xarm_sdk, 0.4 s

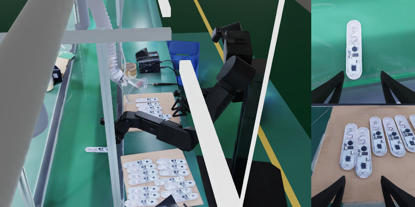R 286 -77 33, 76 14 -63, 19 -98 1, 59. L 582 208 28, 56 3 -83, 8 -100 2, 61. Camera 163 1561 1213, 11 -82 -56, -99 -14 0
right.set_servo_cartesian([286.0, -76.7, 33.0, 179.2, -51.0, 11.8])
right.set_gripper_position(502)
left.set_servo_cartesian([582.2, 207.9, 28.5, 179.0, -33.9, 5.0])
left.set_gripper_position(516)

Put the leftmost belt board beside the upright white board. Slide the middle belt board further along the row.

right.set_servo_cartesian([287.9, -74.1, 31.4, 178.9, -51.0, 12.5])
right.set_gripper_position(513)
left.set_servo_cartesian([603.6, 228.1, 22.7, 179.4, -34.0, 5.6])
left.set_gripper_position(514)
